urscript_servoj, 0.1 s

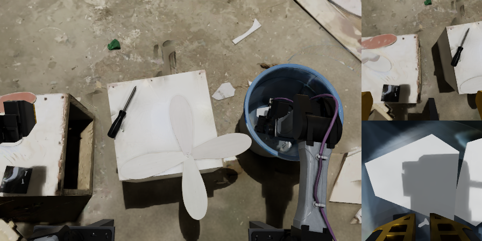R joints -7 178 84 24 3 4, 399 -341 18, 32 -10 -94, -21 -98 3, 9. L joints 13 77 98 -84 5 12, 271 330 671, 46 1 -89, 1 -100 0, 93. Camera 143 1 1174, 22 1 -97, 1 -100 0
servoj([-0.1303, 3.1088, 1.4597, 0.4206, 0.0572, 0.0646]) # right
rq_move(230) # right
servoj([0.2331, 1.3441, 1.7089, -1.4698, 0.0944, 0.2009]) # left
rq_move(0) # left

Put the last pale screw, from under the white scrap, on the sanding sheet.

servoj([-0.1422, 2.9083, 1.2863, 0.3801, 0.0252, 0.0540]) # right
rq_move(245) # right
